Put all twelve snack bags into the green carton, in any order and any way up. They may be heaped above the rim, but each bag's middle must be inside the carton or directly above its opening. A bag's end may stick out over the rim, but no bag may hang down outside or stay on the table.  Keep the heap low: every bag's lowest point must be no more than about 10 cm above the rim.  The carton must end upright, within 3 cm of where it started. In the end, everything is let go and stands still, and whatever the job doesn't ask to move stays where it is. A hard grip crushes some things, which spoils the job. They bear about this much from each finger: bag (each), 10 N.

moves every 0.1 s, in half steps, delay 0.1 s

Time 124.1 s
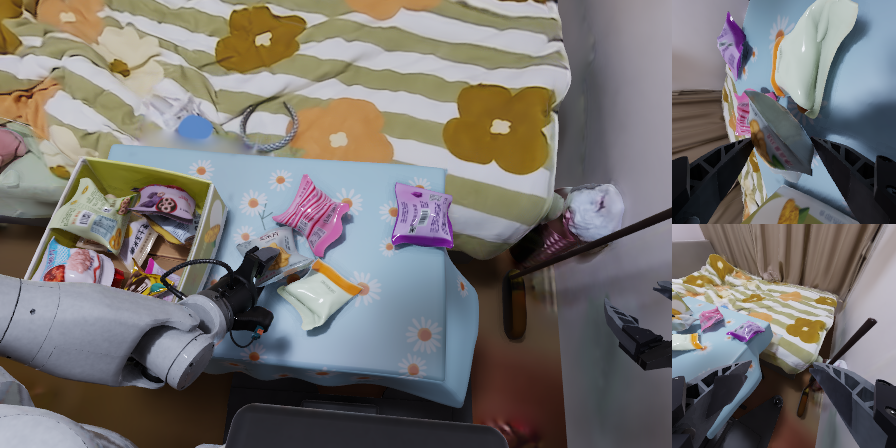C569 R606664285473558577594500533080e572641179 L469700308539570559461571441069e391600262

L452360523502504498500
L449354529
L425346543506502499500e520582217
L392338556510504503500e541548303
L357386546509504507500e538518381
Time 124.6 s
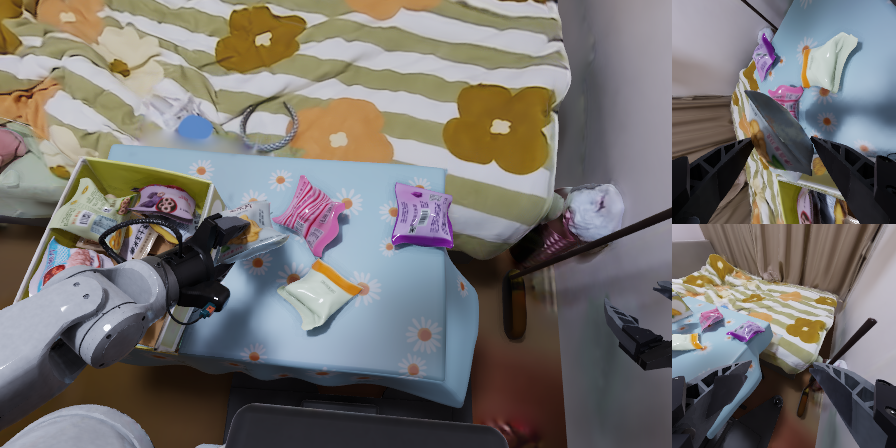C569 R606664285473558577594500533080e572641179 L452666313546570555458571444069e383601216

L352430536508506505500
L344474531502504504500
L342492537502506502500
L344498537502506502500
L343498539502506502500
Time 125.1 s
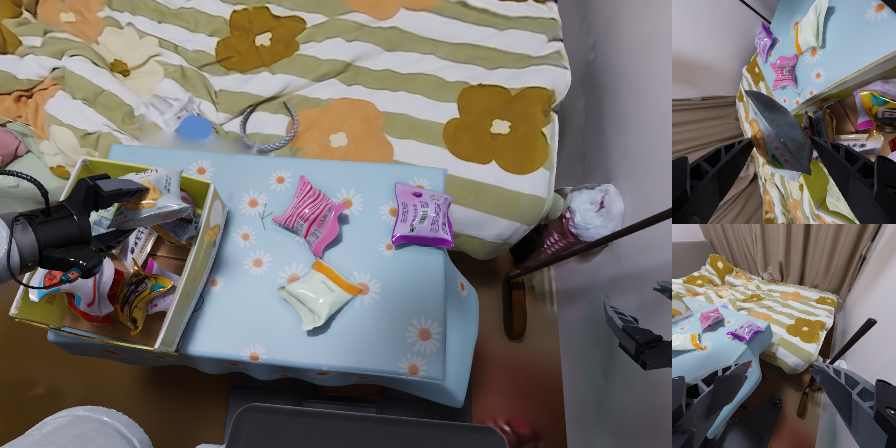C569 R606664285473558577594500533080e572641179 L420660320549570552453572449069e386602208

L380532533502506500500
L411566526500504500500
L457580506e486488543
L484572500e491484531
L497546492
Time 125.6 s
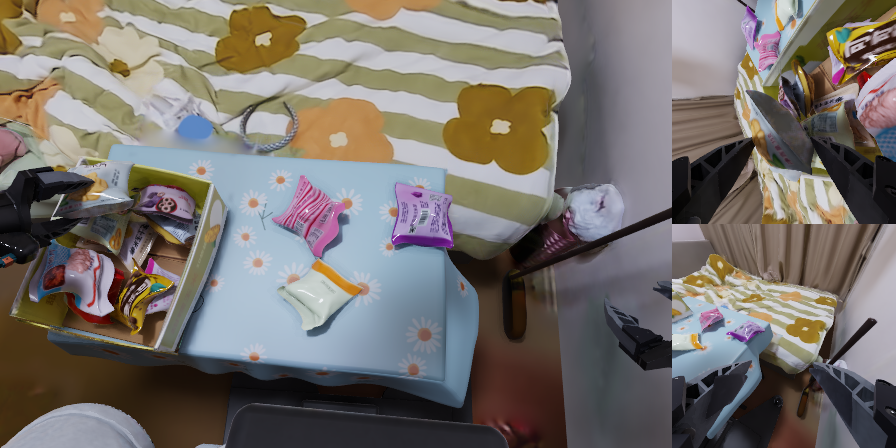C569 R606664285473558577594500533080e572641179 L402673325552569551451573452067e382600218

L497520492
L496504498500500502507
L496504498
L498504498
L496504498
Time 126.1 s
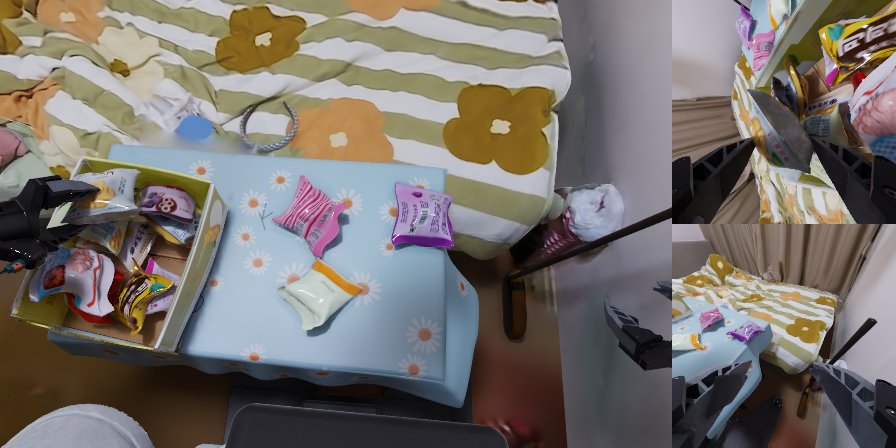C569 R606664285473558577594500533080e572641179 L401674325551569551450572452066e382600219

L498502498
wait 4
L498504500
L498508500
L498510500
L500500500
L500500500
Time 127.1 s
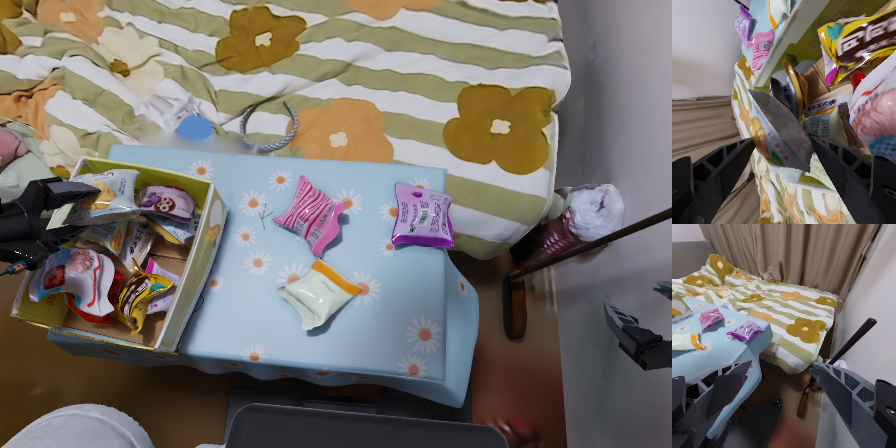C569 R606664285473558577594500533080e572641179 L401675325551569551450572452066e382600219

hold
hold
hold
R482500516490502515500 L500502500500500500514
R463500533483502532500 L500502500500500500514
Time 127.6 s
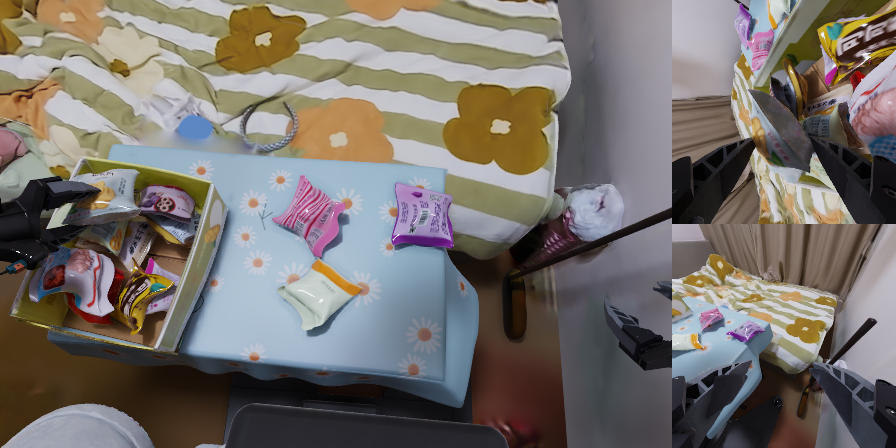C569 R603665287469559575595510531080e577640182 L401675325551570551450572452074e382600217

R436498560471502551500 L485478485500500498509
R422500577460504564500e587504573 L471454471
R411510588458502564500e648426551 L475418471496498498500
R411530588454502562500 L492392477490496497500e503452472
R402574581444504563500e650396587 L560426502480494498500e494440503
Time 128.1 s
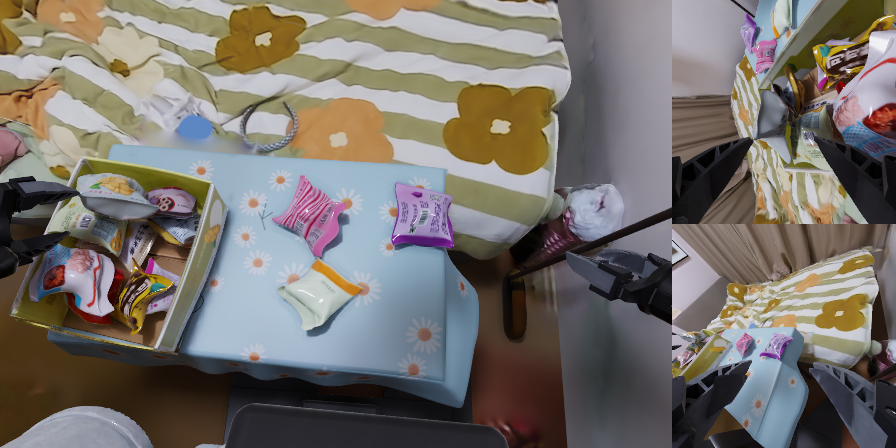C569 R586664305444555562579557522080e594637197 L399660319551572548455570444078e383597216

R391608586433504566500e624430627 L619478516466490497500
R391632590430504563500e589466657 L661498520462494494500
R399644589430504556500e553494674 L657498521464492495500
R418632580442502541500e520508669 L655496521466492495500
R430610578455500534500e494512660 L653498521466490497500
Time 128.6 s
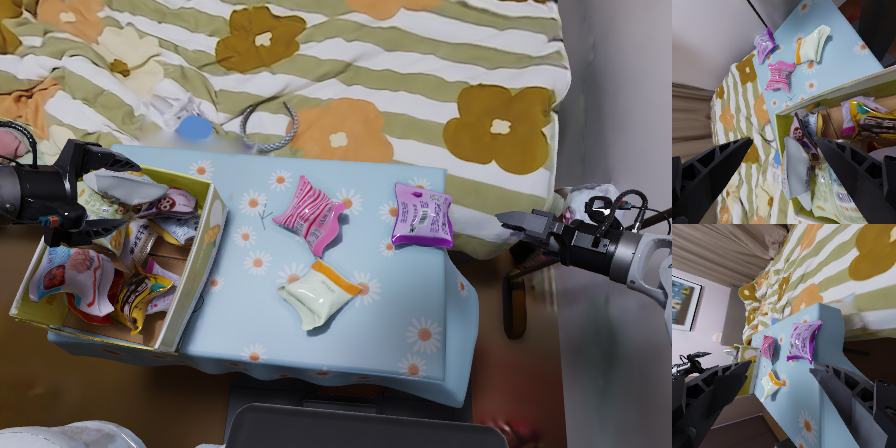C569 R564689322422547541546588488080e607632218 L435659325550582528466548419078e381590233

R461580554474498518500e485510613 L651508523468490499500
R483558529491498505500 L651518523472492499500
R495528512 L645534522476494498500
R496510504 L639550522478494498500
R500498504e515480510 L633562519480494500500
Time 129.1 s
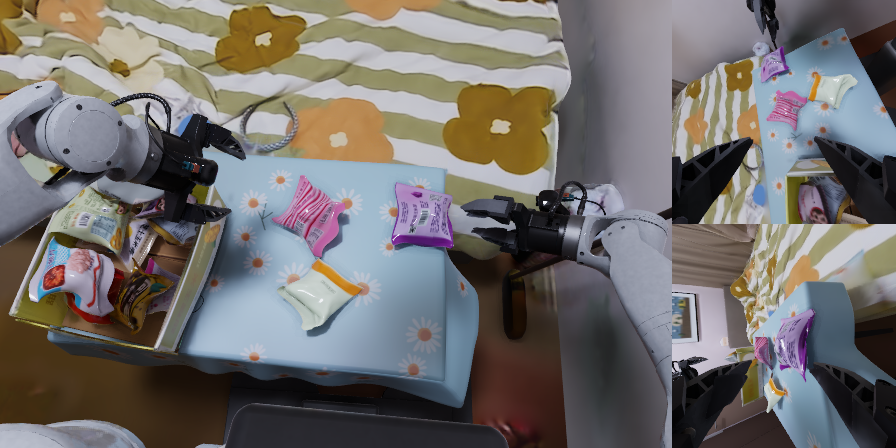C569 R560699327419545536541589481080e606634235 L468666330549586513474529408078e388592262

Re519474512 L633566519482494502500
R506504497 L631568519482494502500
L631566521482494500500
L630566523482492500500e614532591
Re515476510 L630564525482492500500e625534578
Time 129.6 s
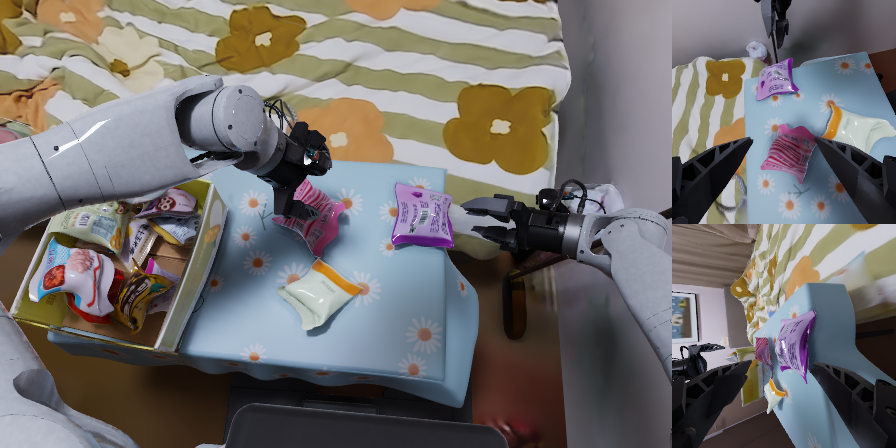C569 R560699327419545537541589481080e608631236 L506684336548588500481510402078e413600290

Re517472512 L622566526484492502500
R504502498 L620564526484490502500
L579558518490494501500
L537556510
L507536507
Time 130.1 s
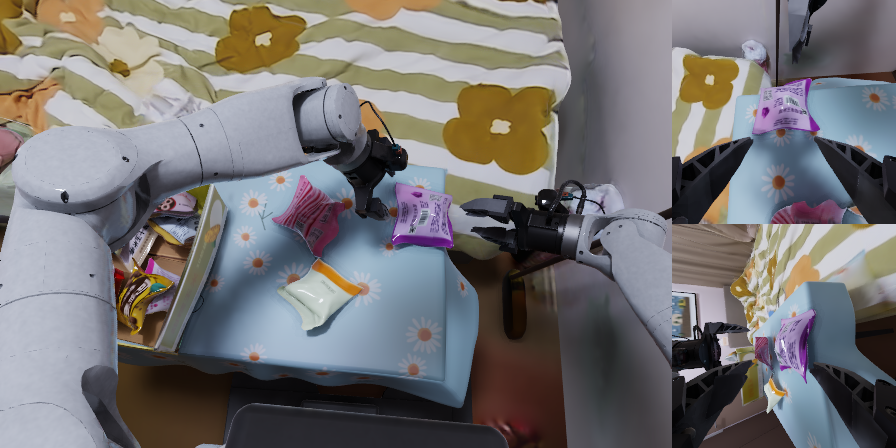C569 R560699327419545536541589481080e609629237 L525699340547588494485501401078e436608300

Re510484505 L504512500
Re510486505 L502498502
L504498502
L504498502
L502496502
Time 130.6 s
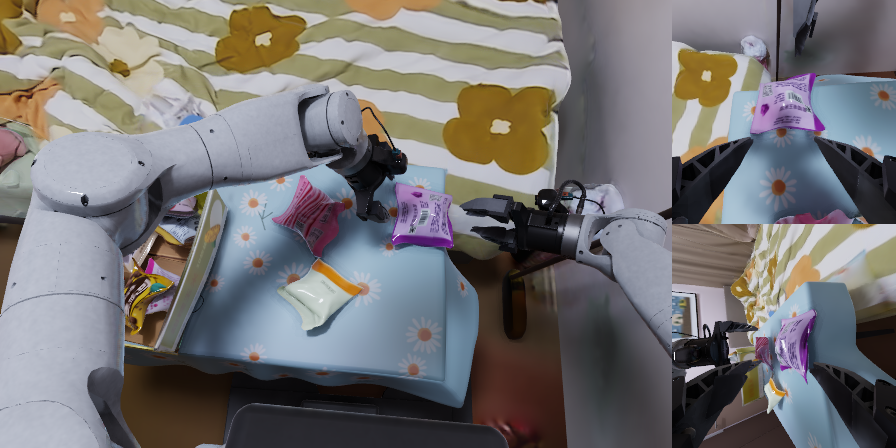C569 R560699327419545536541589481080e610627238 L526700339547588494485501401078e438610300

hold
hold
hold
hold
hold
hold
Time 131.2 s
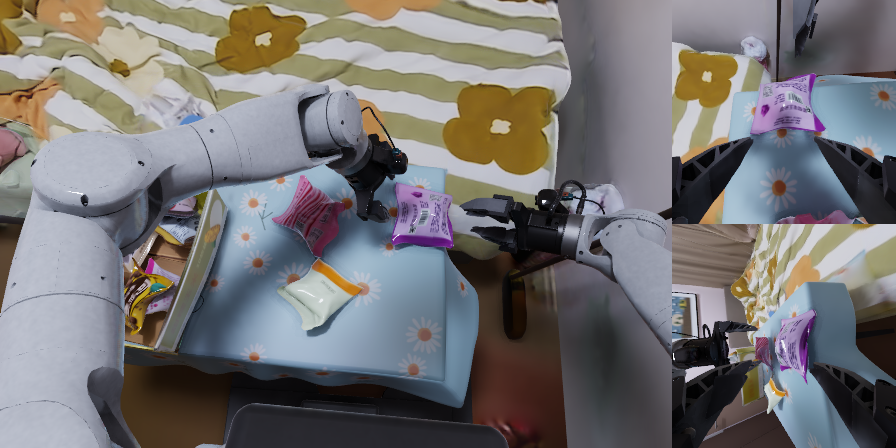C569 R560699328419545537541589481080e608629239 L526700340547588494485501401078e440612300

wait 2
R492522503 L506526501498500502494
R485544505500502498500 L510552501498500502494
R461550510 L511576493498500502487
R448544515 L507584495498500502487
R452524515 L505566494498500502487
R465508513 L501546494498500502487
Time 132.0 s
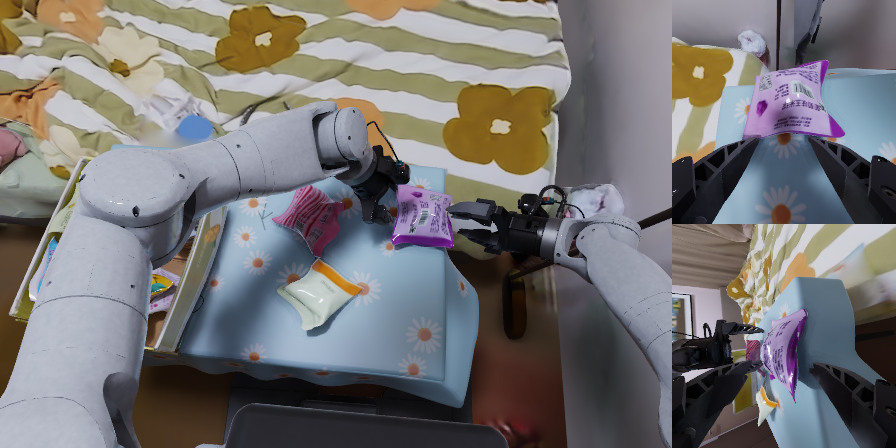C569 R553709330420547537542588481080e605632242 L529715340547588493485501401057e446617298

R479500508 L498522496498500502491
R486500503e501496508 L499510494
R492500501e503494506 L498504496
L498504496
L498504496
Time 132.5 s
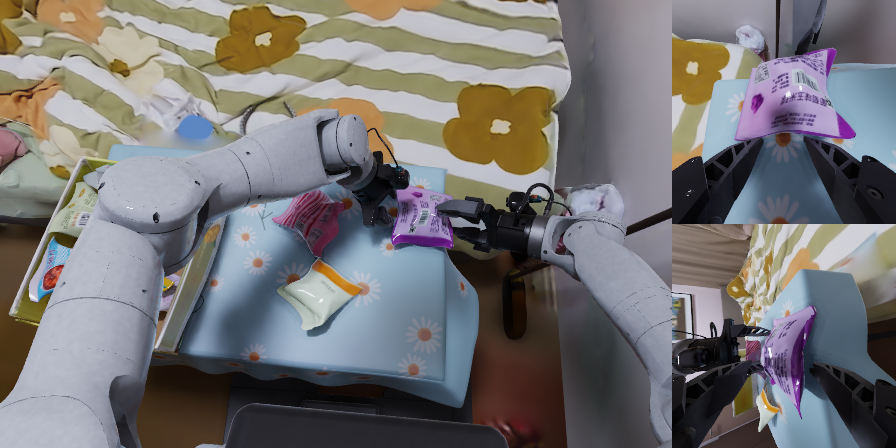C569 R551709331419546537542589481080e604633244 L529717340547588493485500401051e449619298

L498504498
L498504498
hold
hold
hold
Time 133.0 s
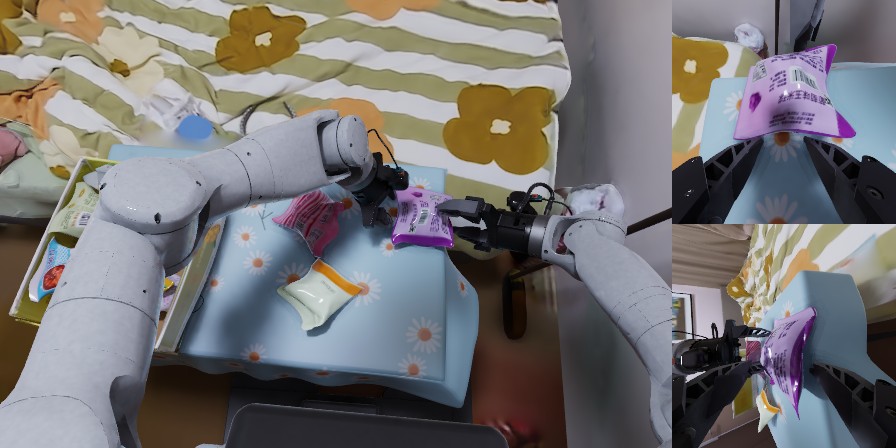C569 R551709331419546537542589481080e604633244 L529717340546588493485499401051e449619298

hold
R496500500 L504500498
R494500501 L506500499
R492500503 L508500497
R490498503 L506500499
R487498505 L508500499
R485496507 L508498499
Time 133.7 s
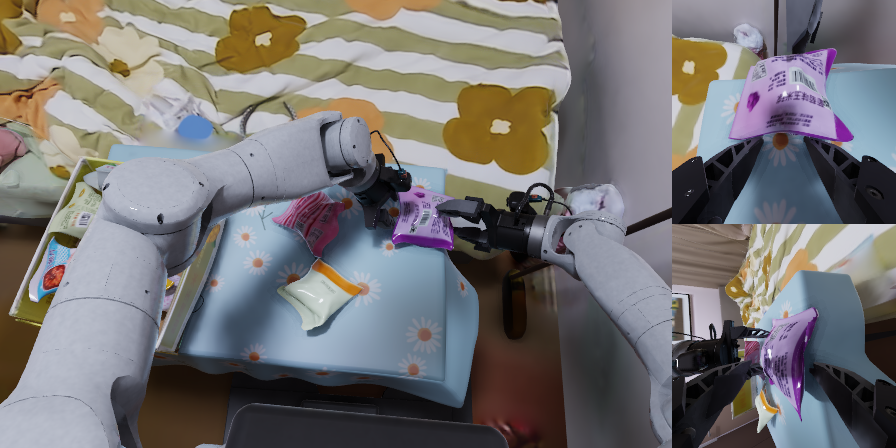C569 R551709331420547537542588480080e604633244 L530718339546588492485499401051e450619298

R485496505e501492510 L506498501
R487496505e503492512 L506498501
R492500501 L508498499
R493498505 L508500499
R491498505 L508500499
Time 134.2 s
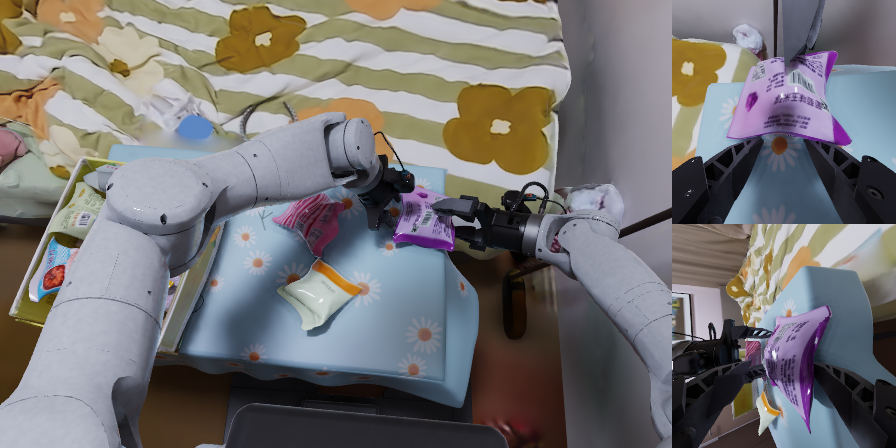C569 R549709332420546537542589480080e604632246 L532718338546588492485499401051e451619298

R489496505 L510498499502500498500
R485496507502500502500 L508498501
R487496505 L506498499
R485496505e501494512 L506498499
R487498505e501492512 L508498499
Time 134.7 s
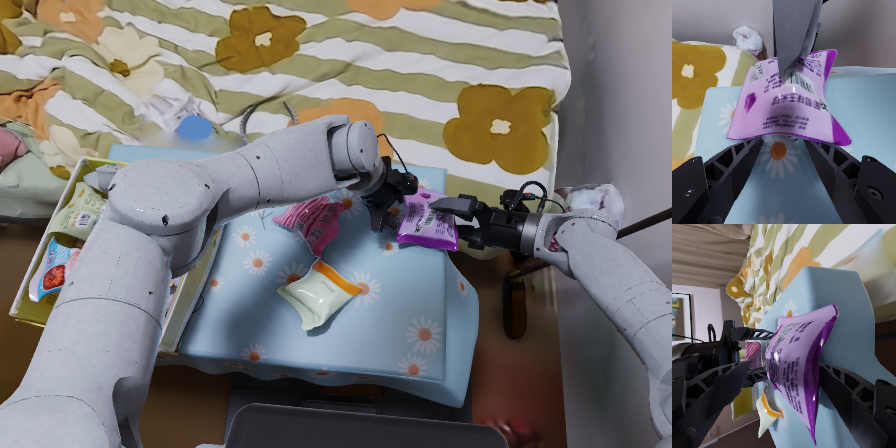C569 R547709333419545538541589480080e604632246 L533718338546588493485500401051e451620297

R492498503 L510498497
R493496505 L510498499
R491496505 L510498499
R489496505 L510498499
R489496505 L506498501
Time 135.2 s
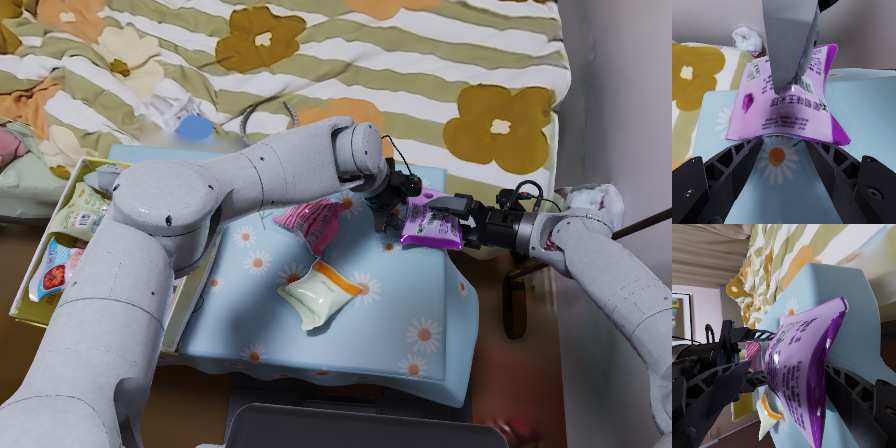C569 R547709333420546538542589480080e604631247 L535718337546588493484500401051e452620297

R489496505 L504498500
R489496505
R492496503
R492496503
R492498503
R494498503
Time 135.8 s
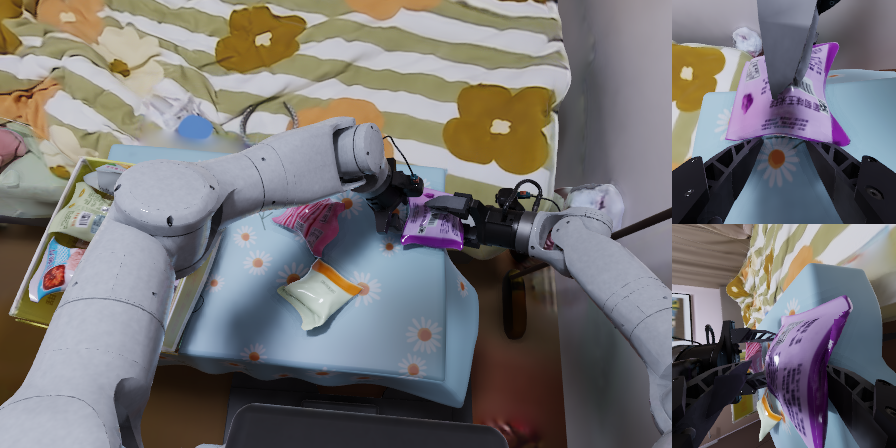C569 R546709333419546538541589481080e603631247 L535718337547588493485500401051e452620297

R496498502
hold
hold
R500500500500500502495
R500500500500500502495
R500502498500500500493
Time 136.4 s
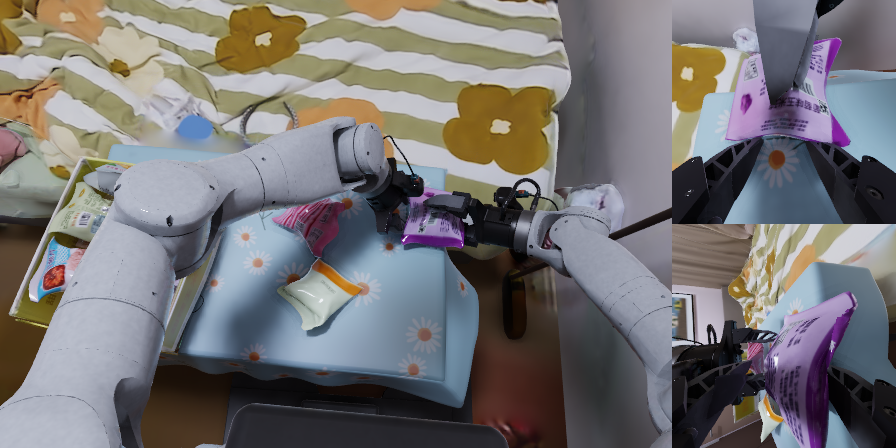C569 R546709334419545538541589481076e603632248 L535718337547588493485500401051e452620297

R500500498500500500493
R500500498500500500493
R502502498500500500493
R502500498500500500493
R502502498498500500493
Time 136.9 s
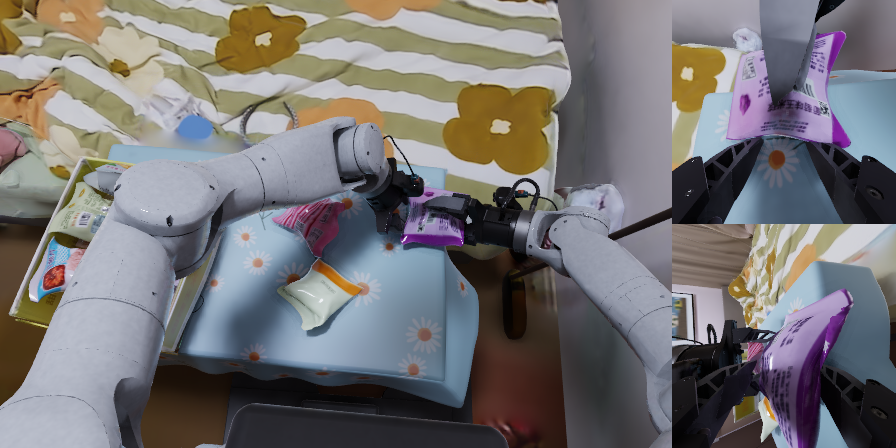C569 R545709334419545538541589481063e603632248 L535718337547588493485500401051e452620297

R502502500498500500493
R502500500500500500493
R500500502500500500493
R500500502500500500493
R500500500500500500493
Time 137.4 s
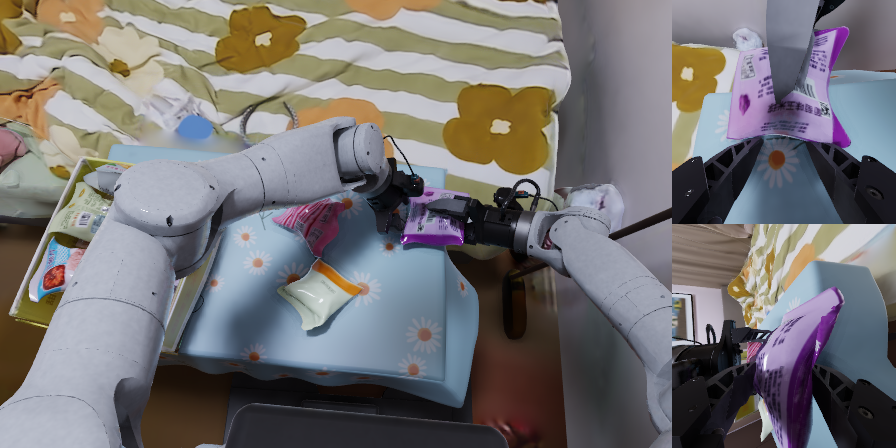C569 R546709333419545538541589481053e603632248 L535717337547588493485500401051e452620297

R500498500500500500493
R498498500500500500495
hold
hold
hold
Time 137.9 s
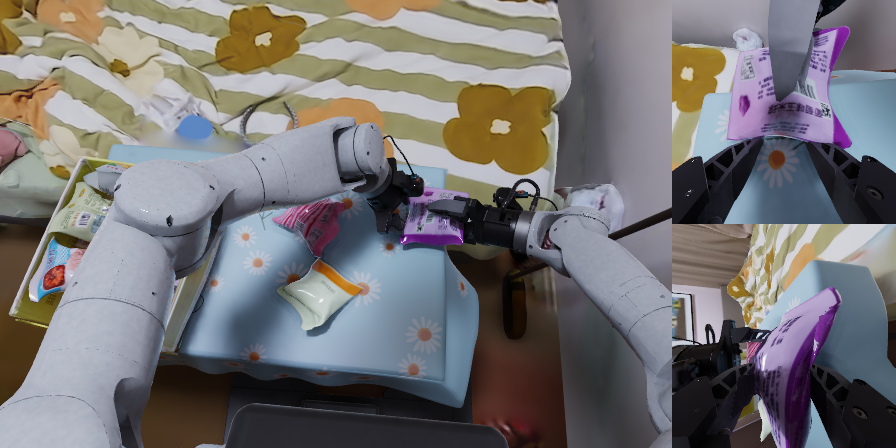C569 R545709333419545537541589481050e603631248 L535718337547588493485500401051e450619298

R502500500500500500507
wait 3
L484480502500500500528
L467460505500500500528
R502470500 L461440512500502498517
R500440500 L461434508
R492408499519492494500 L465430507502506500500
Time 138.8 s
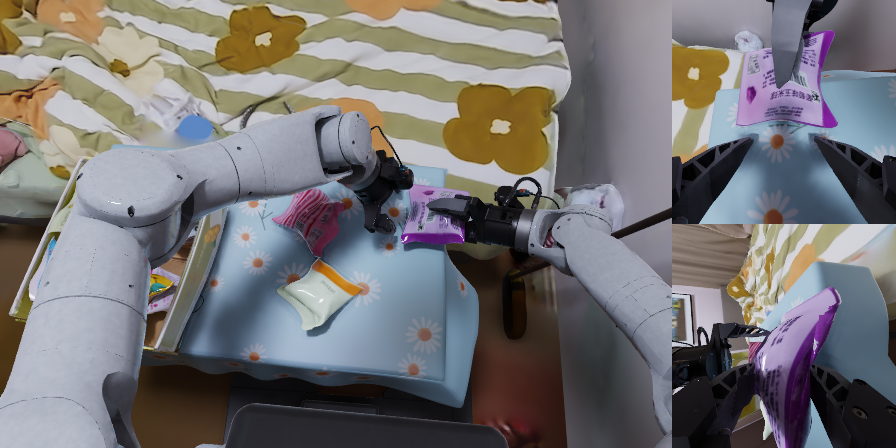C569 R545701334419545538542589483050e606628246 L527706338547588492483500401078e442613299

R484396494535482487500 L472426501502508500500
R475426494554470481500 L482422500502512500500
R468460495567464474500 L484422498504514500500
R465478491569464473500 L486422499504514500500
R465478491571464473500 L484424498502514500500
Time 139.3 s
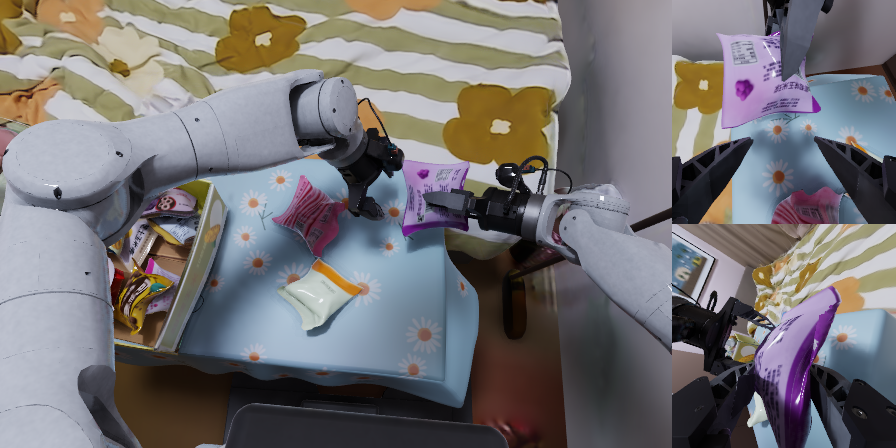C569 R540688333418542539556575536050e612622242 L522690337546588489474501403078e433603300

R465480491571464473500 L486422501504514498500
R465478489569466473500e501504488 L486420501504514498500
R467478491567468472500e499506486 L486422499502514498500
R465478489567468476500 L488420499504514498500
R471484489552476481500 L492430497504514498500
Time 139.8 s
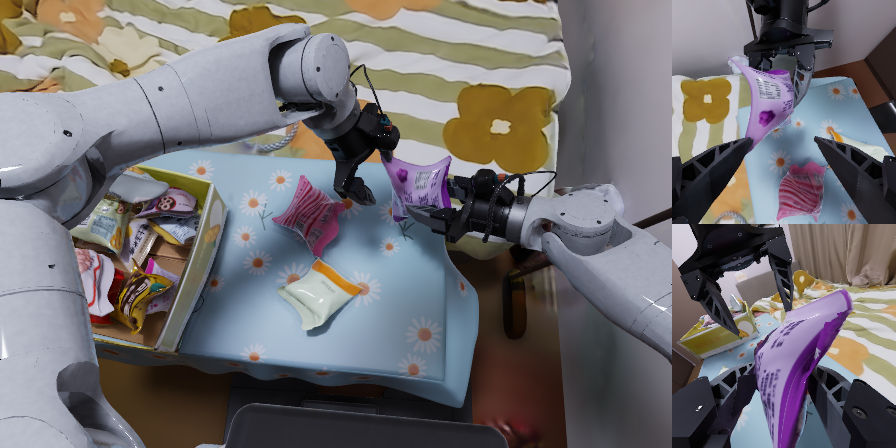C569 R532682332417538540548513587050e613622240 L518669335544588484461503408078e429594301

R477490490538482486500 L496438496504516498500
R485494492519490494500 L509494493502510498500
R494498495 L521544494
L528574485
L530574483
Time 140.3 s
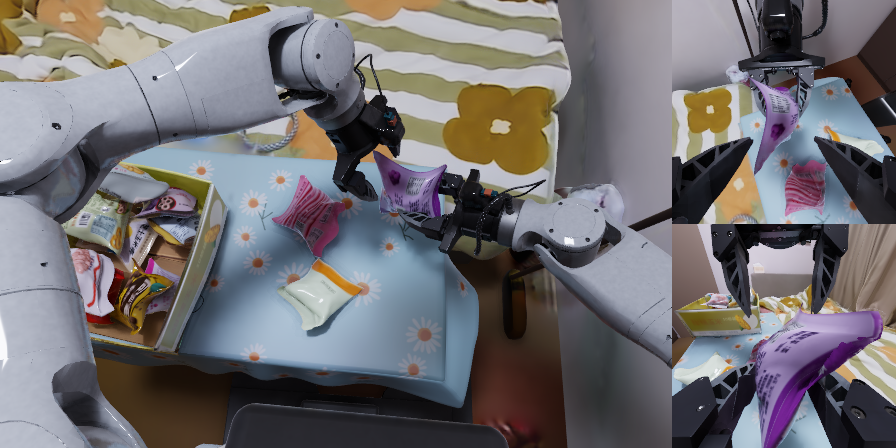C569 R530681331416537540543500590048e613622240 L523673334545588483456505410078e431593301

L528564485e531522507
L523556488e530518505
L513540493
L509530495
L504514498
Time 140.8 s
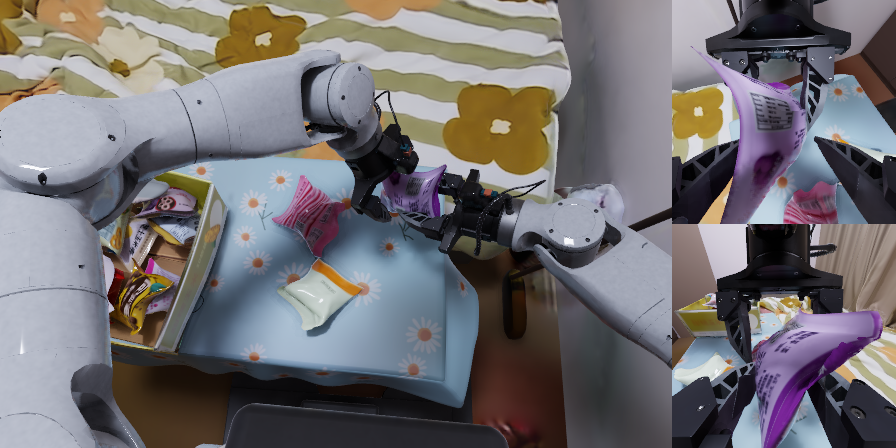C569 R529681330416537540543500590048e613622240 L528684331545588483456504410078e436598302

L500506498
hold
hold
L500502500500500502495
L500502500500500502495
L498502500500500500493
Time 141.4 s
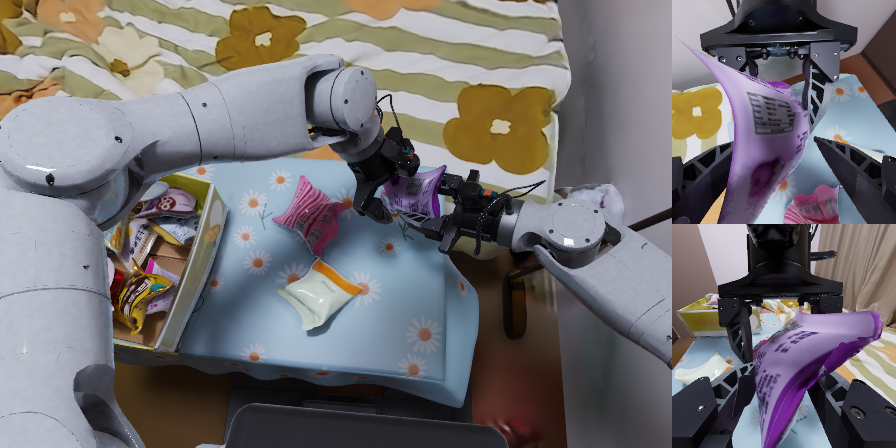C569 R529681330416537540543500590048e613622240 L528684331544588482456504410074e437598302

L498500502500500500493
L500500500500500500493
L500500500500500500493
L500500500500500500493
L500500500500500500493
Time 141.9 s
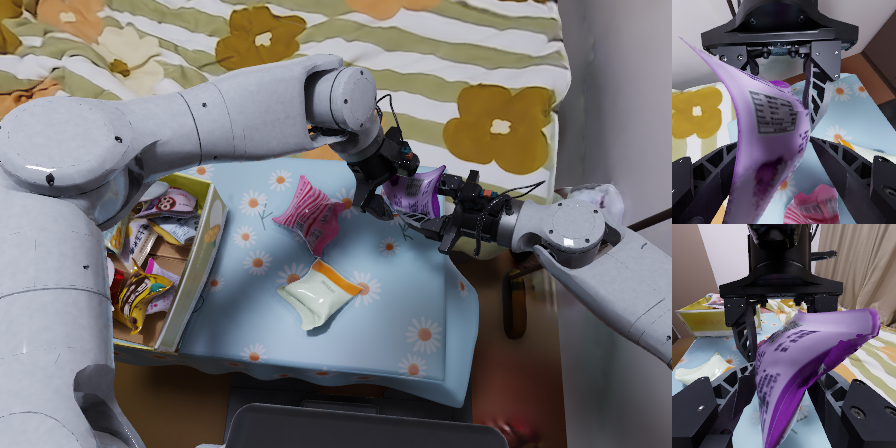C569 R529681330416537540543500590048e613622240 L528684331544588483456504410063e437598302

L500500500500500500493
L500500500500500500493
L500500500500500500493
L500500500500500500493
L500500500500500500493
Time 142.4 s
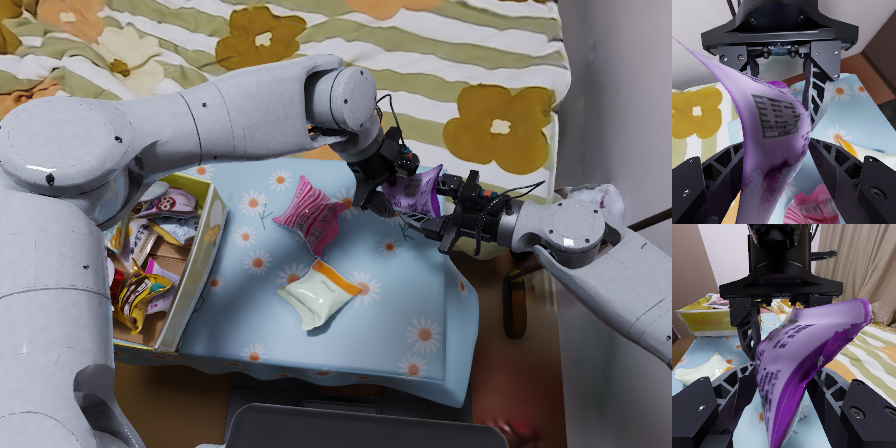C569 R529681330416537540543500590048e613622240 L528684331544588483456504410052e436598302

L500500498500500500493
L500500498500500500493
L500500498500500500494
L500500498500500500495
hold
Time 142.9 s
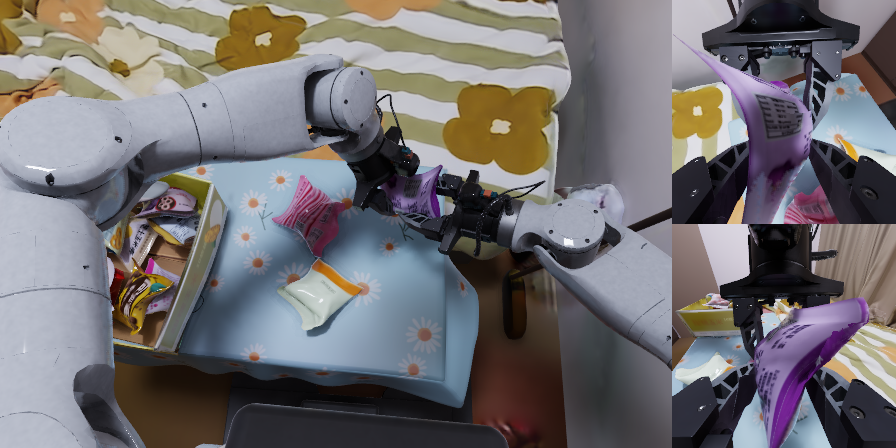C569 R529681330416537540543500590048e613622240 L528684331544588483456505410047e436598302

hold
L500500498500500500507
hold
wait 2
R500500502500500500531
R500500502500500500531
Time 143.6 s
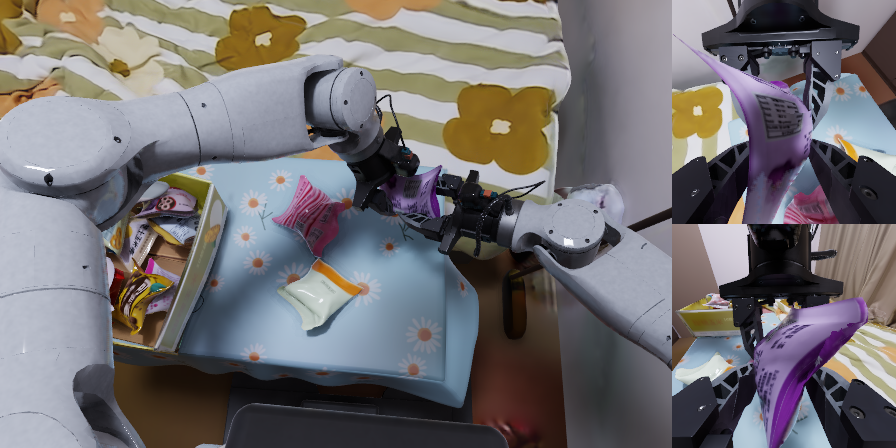C569 R529681330416537540543500590059e613622240 L528684331544588483456504410047e436598302

R498500500500500500519
L500500504
L500500504
hold
hold
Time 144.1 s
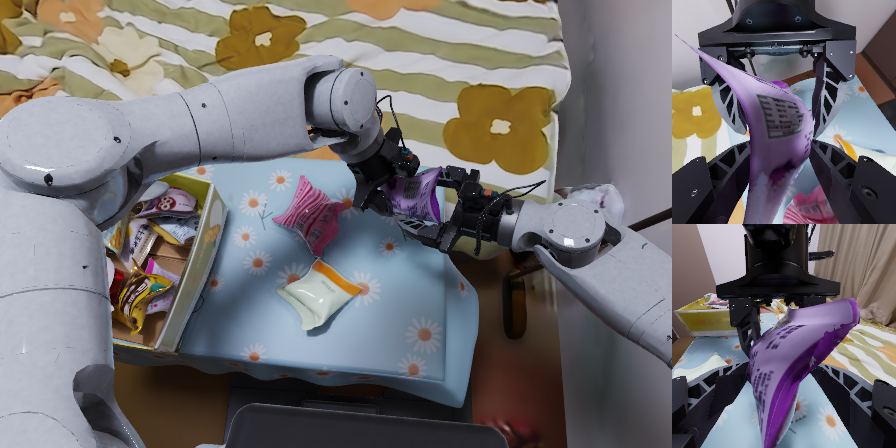C569 R530681331416537540543500590077e614620239 L528684331544588483456504410047e434598302

R525488486 L473496513
R553476473 L445494525
R569476471 L402478513508498501500
R565478470 L378462490514500501500
R538490484 L368452469516500502500
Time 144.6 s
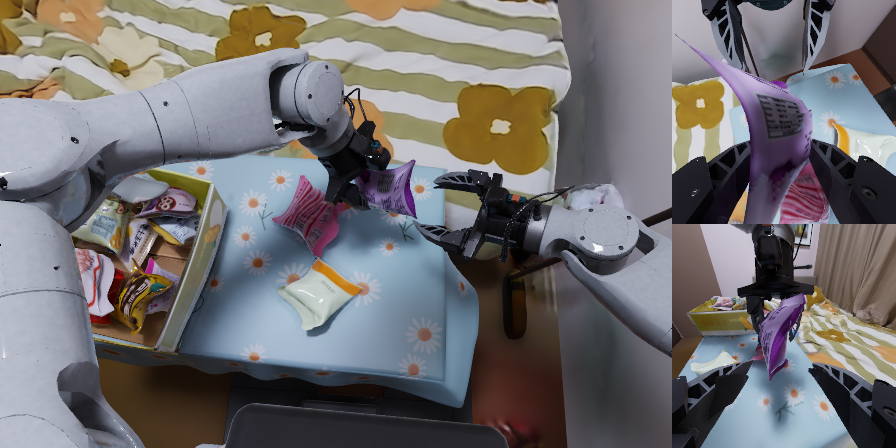C569 R540676325416536540543500590077e617615235 L510681333544589487457508410047e422594296

R515500495 L373448462518500500500
L372448457518500500500
L371446459518500500500
L371448459518500500500
L371448459518500500500
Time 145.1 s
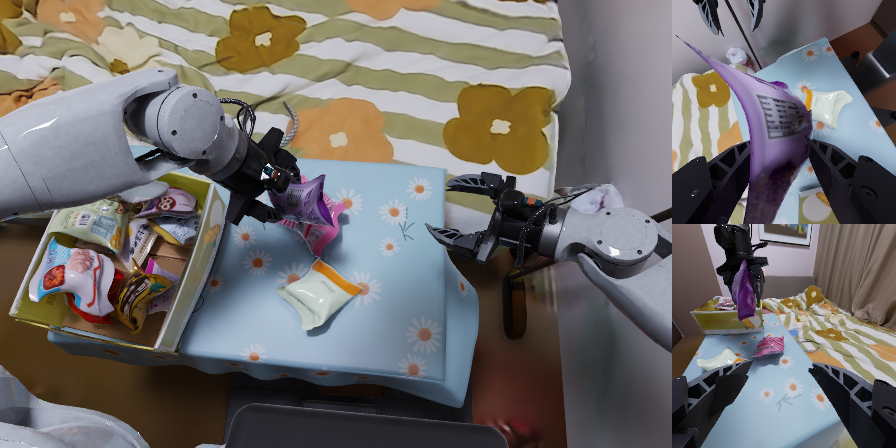C569 R542676325416537540543500590077e618613233 L475668323543590502457522413047e393588269

L369456459522500500500
L369464461526498499500
L367478459528498499500
L365484461532496501500
L365490461534496501500
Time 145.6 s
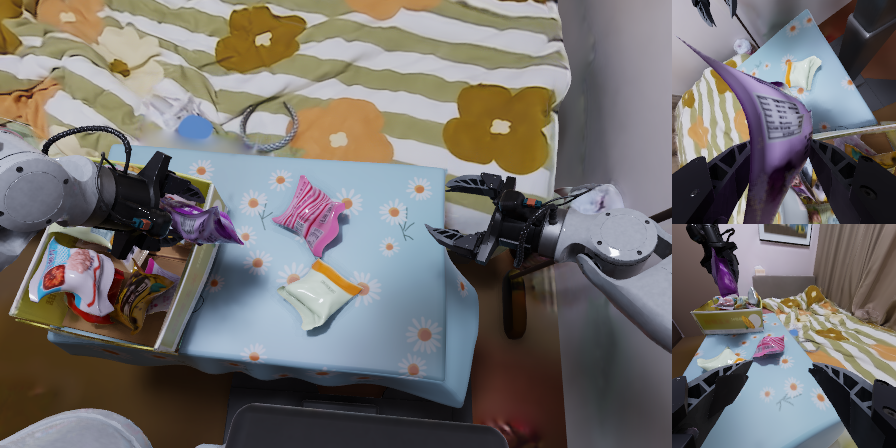C569 R542676324416537540543500590077e618613233 L437661312542587526456545422047e384596223

L363494461534496501500e550552336
L361498460534494501500e562550359
L361498464536494501500
L400546474530494503500
L441594488524494500500
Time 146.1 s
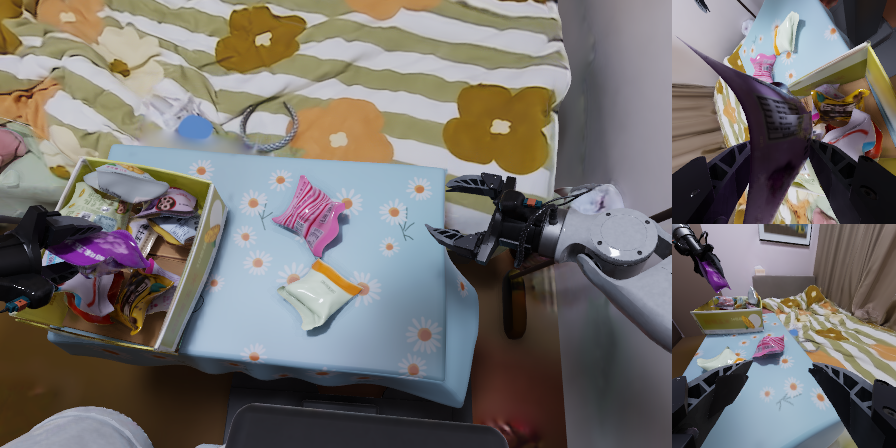C569 R542676324416537540543500590077e618613233 L406664304538578550455563436047e393605195

L487594493510498497500
L500574498e502512504
L506534505e491492507
L503516494
hold
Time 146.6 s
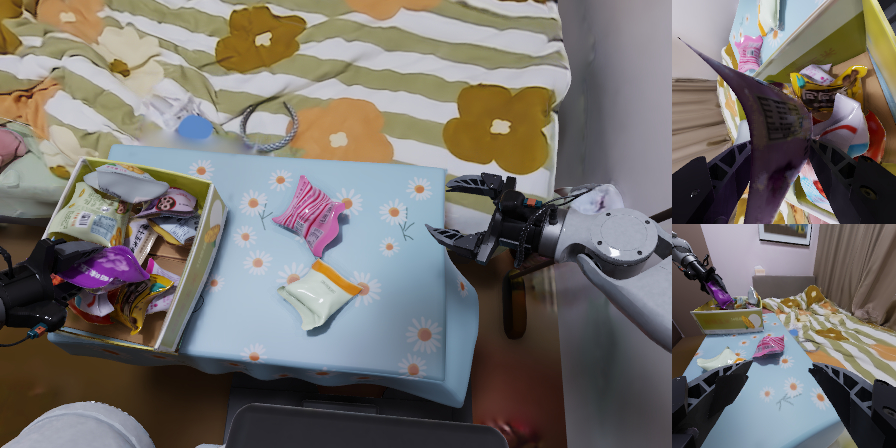C569 R542676324416537540543500590077e618613233 L405679303538575554457566439047e398612192

hold
hold
R492500499486506503500 L500500500502500500530
R482500498473514507500 L500500500502500500530
R466496499461522512500 L500500500500500498519
R456498498450528515500 Le487478505
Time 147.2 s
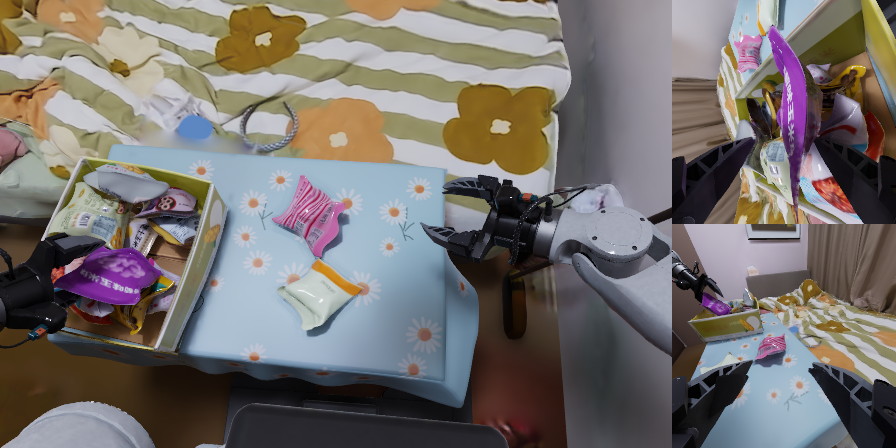C569 R538676325420542542555524580077e618614233 L405679303539574555457567439076e398610191

R448498497446532519500 L487476485e491460489
R442496496446536521500 L473456463
R438502494446536523500 L473412463496500502500
R435508492446536523500e478548500 L477382470490500501500
R428522493448538523500e468564501 L534412519480500504500e457396534
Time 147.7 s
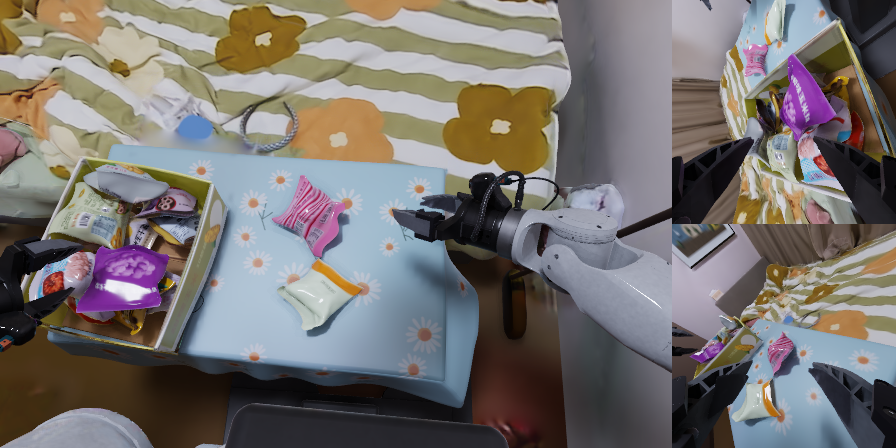C569 R527678324427551546568562539077e615619234 L401663296540576552459565437076e395601193

R422530494449542525500 L588460563469500505500e429418592
R418546492449542527500 L629490575466504503500
R414552492451542527500 L627498579466502503500
R418558492453542526500 L629498583466502501500
R420556492457542524500 L626498587468500501500
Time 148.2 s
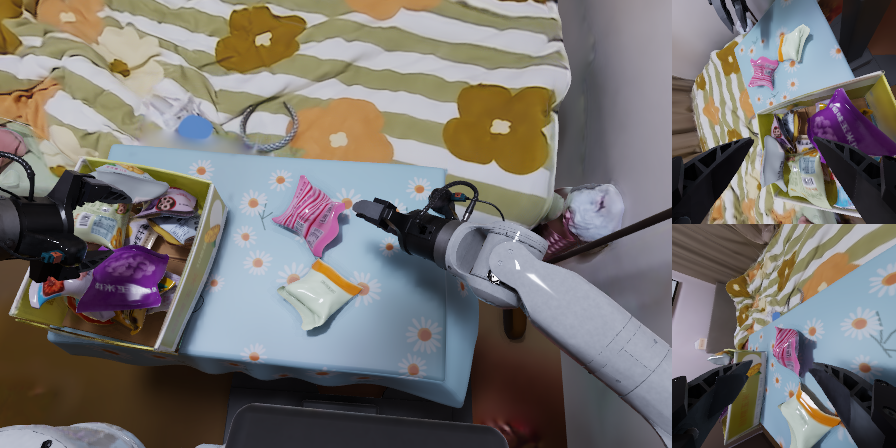C569 R510690324435557550555581479077e605634234 L428658314537589526459541418076e384589222

R446556493474526516500e441558490 L624504586470500503500
R469554493489508509500e459538488 L626510589470500503500
R492534499496504504500 L616540584472498503500
R494510499 L607566579474496503500
R494498501 L587604561476496504500
